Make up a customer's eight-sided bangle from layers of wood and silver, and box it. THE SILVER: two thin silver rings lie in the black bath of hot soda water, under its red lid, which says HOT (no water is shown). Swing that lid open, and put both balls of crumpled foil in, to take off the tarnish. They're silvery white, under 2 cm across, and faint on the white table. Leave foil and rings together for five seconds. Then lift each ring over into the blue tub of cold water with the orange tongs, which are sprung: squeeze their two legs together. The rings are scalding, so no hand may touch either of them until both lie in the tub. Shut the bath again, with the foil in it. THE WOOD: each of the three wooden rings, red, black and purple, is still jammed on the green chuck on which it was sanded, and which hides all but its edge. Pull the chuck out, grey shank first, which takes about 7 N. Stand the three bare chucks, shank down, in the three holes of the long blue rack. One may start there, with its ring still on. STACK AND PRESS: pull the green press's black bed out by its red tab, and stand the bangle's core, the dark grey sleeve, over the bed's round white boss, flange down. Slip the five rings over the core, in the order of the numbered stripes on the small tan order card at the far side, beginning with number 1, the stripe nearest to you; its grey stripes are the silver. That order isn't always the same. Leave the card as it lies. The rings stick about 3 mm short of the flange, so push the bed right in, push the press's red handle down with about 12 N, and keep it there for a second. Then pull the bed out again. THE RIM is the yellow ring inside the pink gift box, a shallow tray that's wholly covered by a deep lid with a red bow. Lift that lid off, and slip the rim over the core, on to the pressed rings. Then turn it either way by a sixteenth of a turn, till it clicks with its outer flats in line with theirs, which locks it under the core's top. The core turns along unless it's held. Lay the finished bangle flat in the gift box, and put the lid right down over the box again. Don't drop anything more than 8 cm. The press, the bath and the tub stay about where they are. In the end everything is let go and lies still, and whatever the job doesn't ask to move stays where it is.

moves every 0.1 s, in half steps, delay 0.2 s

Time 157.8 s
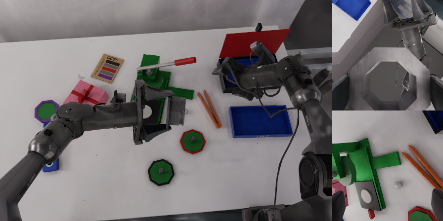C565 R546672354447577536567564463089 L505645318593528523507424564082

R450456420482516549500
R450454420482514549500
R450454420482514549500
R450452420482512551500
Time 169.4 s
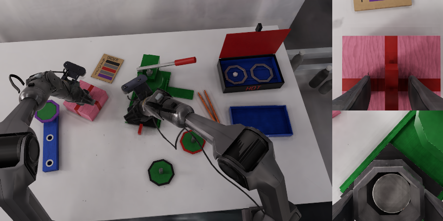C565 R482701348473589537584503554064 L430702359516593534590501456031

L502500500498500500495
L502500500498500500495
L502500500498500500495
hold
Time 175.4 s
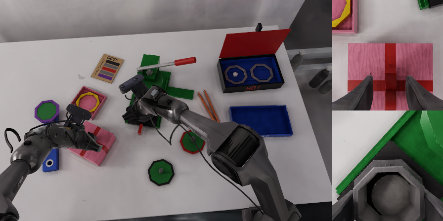C565 R481704348478592533584501554064 L441696320517592535590500456033

R504508498 L440464530492500503500
R504508498 L435488533490504503540
R504506498 L433506537490506501540
R504508498 L429516539492508499540
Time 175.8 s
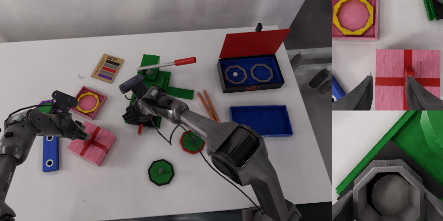C565 R481704348478592533584501554064 L433686325516593534590500457040

R504508498 L431516541494510498529
R504506500 L433516543496512496516
R504508498 L433516543498512496505
R504508498 L433518543500514496500
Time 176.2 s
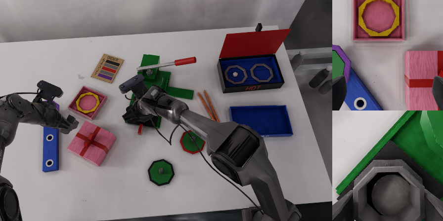C565 R481704348478592533584501554064 L421687333517593532589500454093

R504508500 L435518541502516496500
R504508498 L441518536502516496500
R504508498 L460516525500512496500
R504502498500500500490 L473524518500510496500
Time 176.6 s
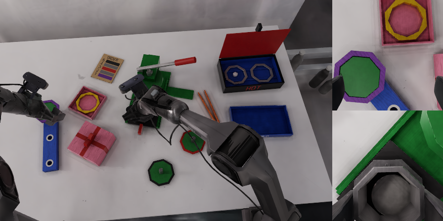C565 R481704348478592533584501554064 L409689341520592533586500449095

R506496498504500502490 L481532513500508498500
R508494501504500504490 L483534509500508498500
R508490501506500504490 L485532509498506498500
R508490501506500504490 L485526511
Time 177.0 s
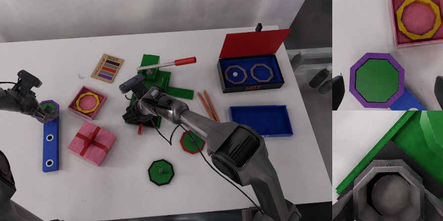C565 R482704348477592533584502554064 L404692344522592533583500444095

R508488501506500504490 L487522509500502498500
R506486500506500504490 L487520507
R506484500506500502490 L489520507502502498500
R506482500506498502490 L489520509
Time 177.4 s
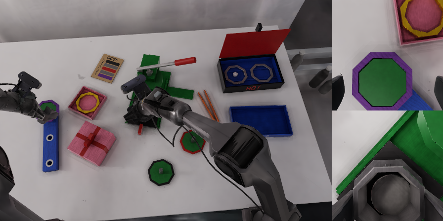C565 R482704348475590535584503554064 L402695345524591533582500443095

R504482500506498502490 L489518507500504500500
R500482500506498504490 L494514504
R496474502506498504490 L496510502
R496474502506498504490 L498508500
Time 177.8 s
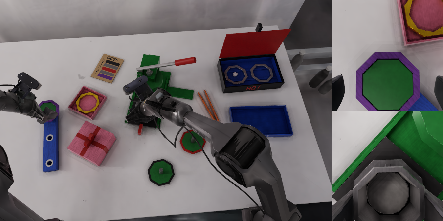C565 R483705348475590535585503553064 L401697346524591534581500442095

R496474502506498504490 L498508500
R496476502506498504490 L498508500
R496478504506498502490 L498506500
R494480504
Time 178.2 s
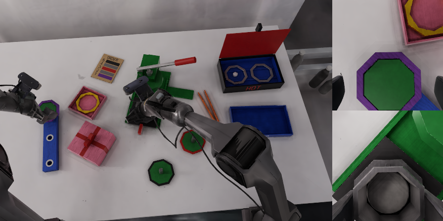C565 R484705348475590535584503553064 L400698346524591534581500441095

R494482506
R492486503
R492490501
R494492502
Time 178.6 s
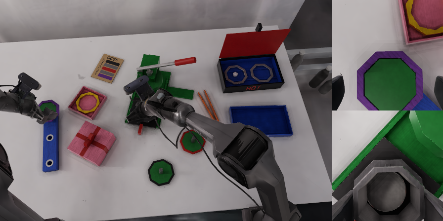C565 R484704348475590536584502554064 L400698346524591533581500441095

R494494502
R494494502
R494496502
R494496502
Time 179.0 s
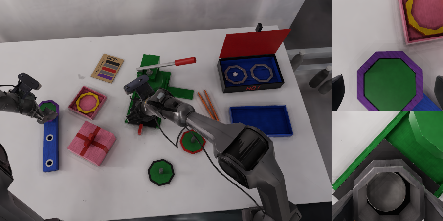C565 R484703348475590536584502554064 L400698346524591533581500441095

R496498502
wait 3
R496500498
R494502494
R496504494498502500490
R498510496
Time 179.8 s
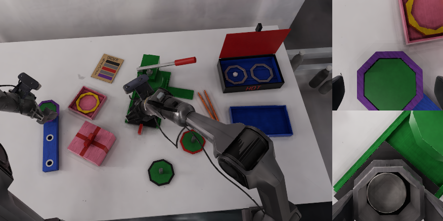C565 R484702348474589537584502554064 L400698347524591533581500441095

R500512498
R502516498496502498490
R502518500494500496490
R504520504492500493490
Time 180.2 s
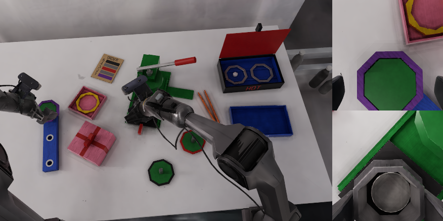C565 R483702347474589537584502554064 L400698347524591533581500441095

R504524502489500489490
R508526499485502487490
R510524497487502489490
R510522495488502493490
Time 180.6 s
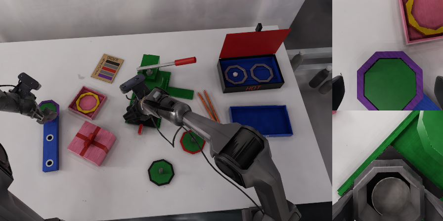C565 R481703349475590536583501555064 L400698347524591533581500441095

R510520495492502495490
R510518495492504497490
R510518497492504495490
R510516497494502498490
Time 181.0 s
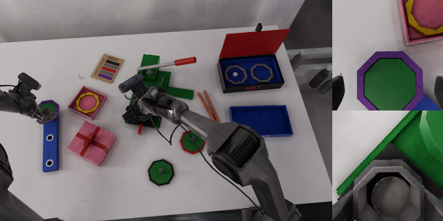C565 R481703349477591534583500555064 L400698347524591533581500441095

R506510498
R506510498
R506510496
R506508496
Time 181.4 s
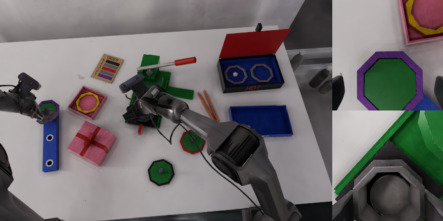C565 R482704349478592532584501554064 L400698347524591533581500441095

R504508498
R504508498
R504508498
R504508498
R504506498
R504506498
R504506498
R504506498
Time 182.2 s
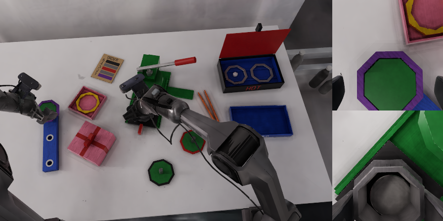C565 R482704349477592532584501554064 L400698347524591533581500441095

R504506498
R502506498
R502504498497502492490
R500502498493502485490
R500500498495502488490
R502500498497500490490
R502500496
R500496498
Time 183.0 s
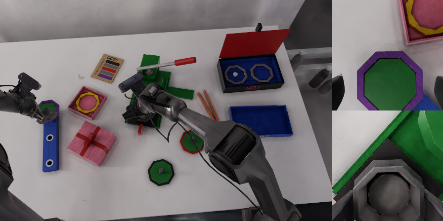C565 R483705348482594530584499554064 L400698347524591533581500441095

R500494498
R502496498
R504496496
R506496496
R508498495502500502490
R506498496504500504490
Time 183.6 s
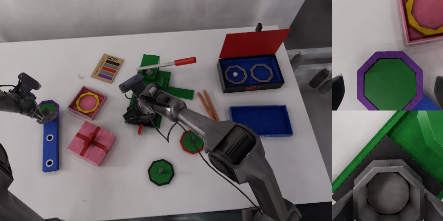C565 R483705348482594529584499554064 L400698347524591533581500441095

R504498496504500506490
R502496498504500506490
R498496500
R494496502
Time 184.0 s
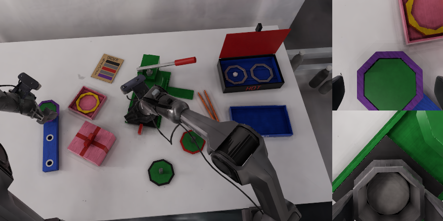C565 R483706348479593531584501554064 L400698347524591533581500441095

R496496502
R496496500
R496496500
R496496500
R496496500
R496496500
R496496502
R496496502
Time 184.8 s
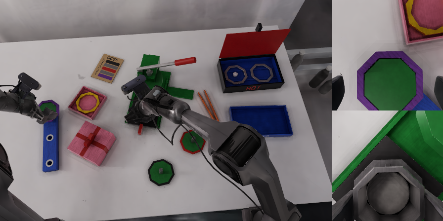C565 R483706348478592532584501554064 L400698347524591533581500441095

R496496500
R498498500
R498498500
R498496500
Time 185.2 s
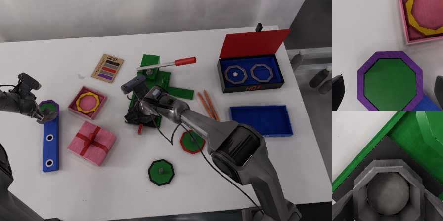C565 R483706348479593531584501554064 L400698347524591533581500441095

R498498500
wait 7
R498498500500500500519
R498498500500500500519
R498498500500500500512
R496496502
R496494502
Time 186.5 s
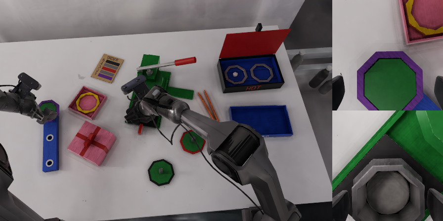C565 R483706348479593531584501554081 L400698347524591533581500441095

R498496502
R502458500
R506418498
R532414500504510500500
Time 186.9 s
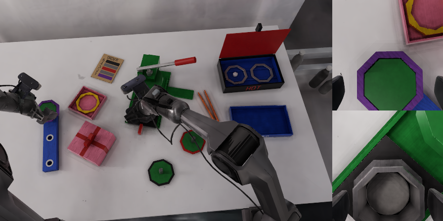C565 R483705348479593531584501554081 L400698347524591533581500441095

R558422504508520503500
R560450506508522503500
R575484512508524501460
R583506514510526501460
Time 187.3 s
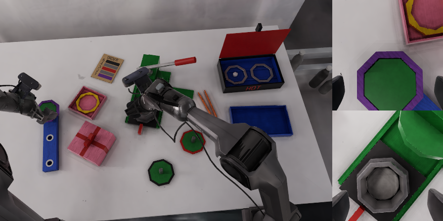C565 R487694348480592534587500549081 L400698347524591533581500441095

R581510514512524503467
R581512518514524505486
R575512518514522507500
R569512515514520507500
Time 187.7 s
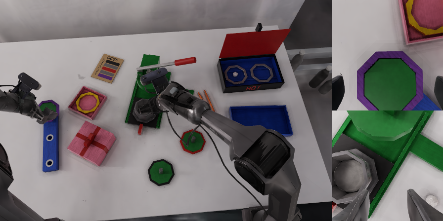C565 R500695349487591539593498536037 L400698347524591533581500441095

R549506512512514507500
R533510511510510505500
R523516510508506505500
R521518508506504504500
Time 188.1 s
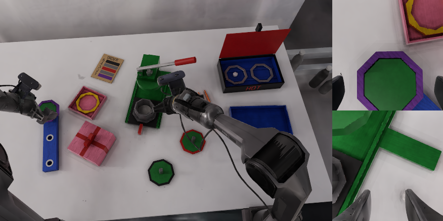C565 R510698350489589545597499525035 L400698347524591533581500441095

R520518505504504504500
R516516505
R514514505
R514516505504502502500
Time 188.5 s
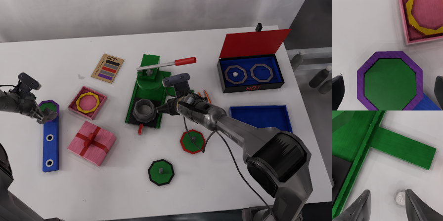C565 R513701351489588547597500522035 L400698347524591533581500441095

R516518503
R516520503
R512516503
R510512501
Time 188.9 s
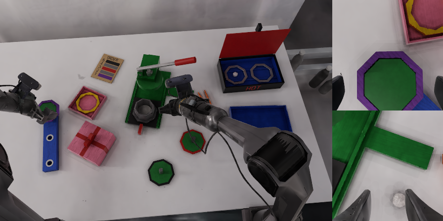C565 R514703351489587548598501521035 L400698347524591533581500441095

R508508501
R506508500
R506506500
R506506500
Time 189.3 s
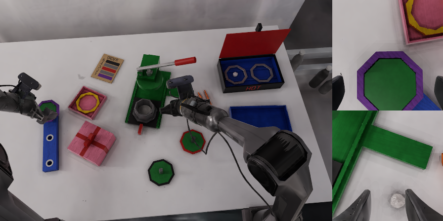C565 R515704351489587549598501521035 L400698347524591533581500441095

R506506500
R504504500
hold
hold
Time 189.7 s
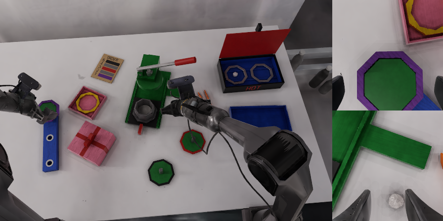C565 R516705351489587549598501521035 L400698347524591533581500441095

hold
R504526498500502500500
R508552499
R510558499500504500500
R508548501
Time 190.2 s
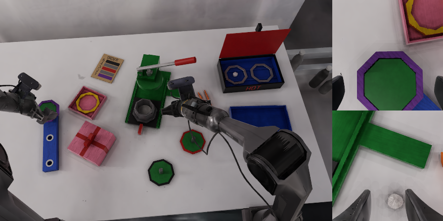C565 R516707351489587549598501521035 L400698347524591533581500441095

R504524502
R500508502
hold
hold
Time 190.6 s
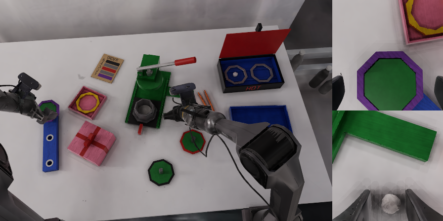C565 R518714351490587549598501519035 L400698347524591533581500441095

hold
hold
R500500500498500500475
R500500500498500500475
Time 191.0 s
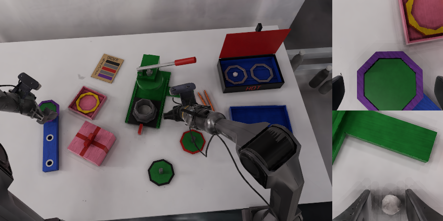C565 R518714351490586549598501519035 L400698347524591533581500441095

R500500500500500500488
R500500500500502500492
R500500500500502500492
R500500500500500500492
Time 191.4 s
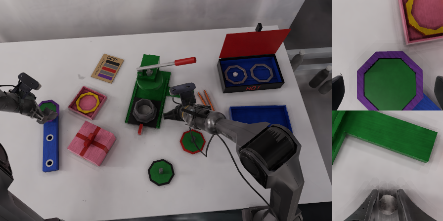C565 R518714351490587549598501520018 L400698347524591533581500441095

R522466502498500498490
R546432505496502496490
R570430507496502496490
R581442510496504496490
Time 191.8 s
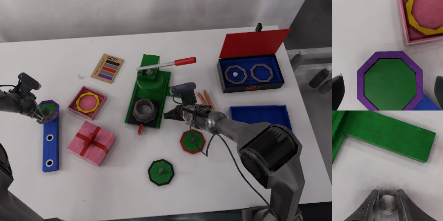C565 R518714351489587549598501520018 L400698347524591533581500441095

R581456512496502498490
R556474504
R558480502496502498490
R566478507496504500490
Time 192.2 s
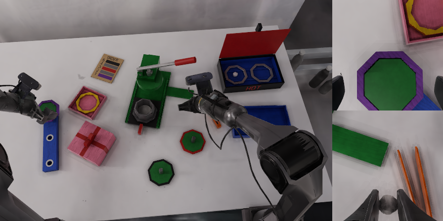C565 R532704354493588546598499517018 L400698347524591533581500441095

R581474510496504500490
R556480506
R553482512498502500490
R563482519496504500490
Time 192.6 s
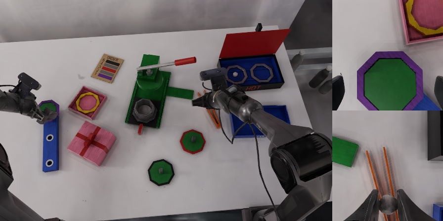C565 R543702355494590544599499515018 L400698347524591533581500441095

R576478528496506500490
R550478524
R548484530
R555488536498504500490
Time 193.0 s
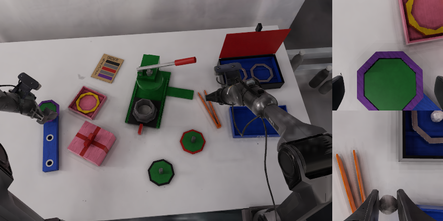C565 R553700358496591541599499512018 L400698347524591533581500441095

R569490545496504500490
R548492532
R546494534498502500490
R551496542496502502490
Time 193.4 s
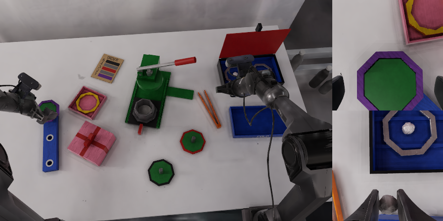C565 R563699364497592540600499510018 L400698347524591533581500441095

R562496553496504502490
R545496537
R543496537
R547498546
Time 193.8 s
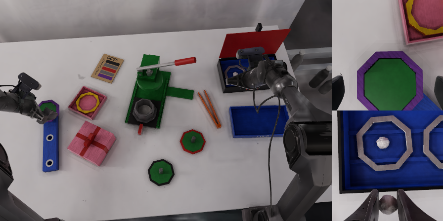C565 R572699370498592538600499508018 L400698347524591533581500441095

R558496556498500500490
R541496539
R543498539
R547502546
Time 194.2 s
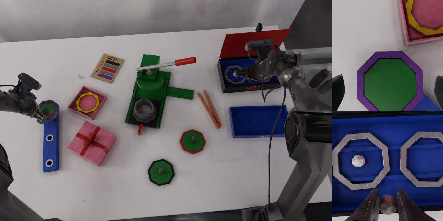C565 R580700378498593537600499507018 L400698347524591533581500441095

R552502550502498502490
R541500539
R526512526
R515520517
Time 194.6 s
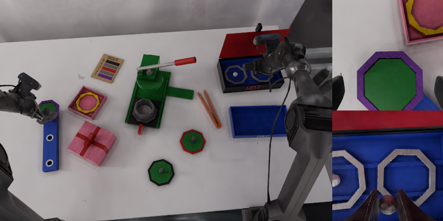C565 R588701385498593536600500507018 L400698347524591533581500441095

R509524515
R509520517
R509512519508498501490
R509506519508498501490
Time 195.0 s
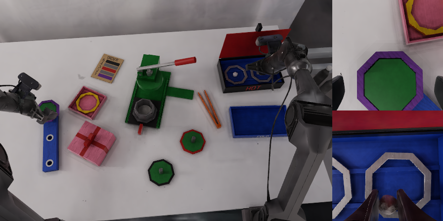C565 R591706387497594534600500508018 L400698347524591533581500441095

R509504517508500501490
R507506515
R507506515
R505504512
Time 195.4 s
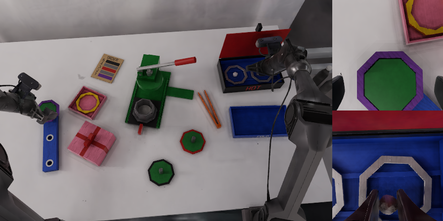C565 R592709388496593535600501509018 L400698347524591533581500441095

R505498512
R503492512
R503490510
R503488510
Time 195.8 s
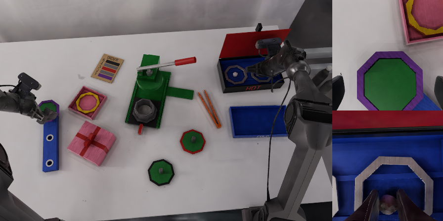C565 R592712388496593535600501508018 L400698347524591533581500441095

R503488510
R503490510
R502492506
R500494504
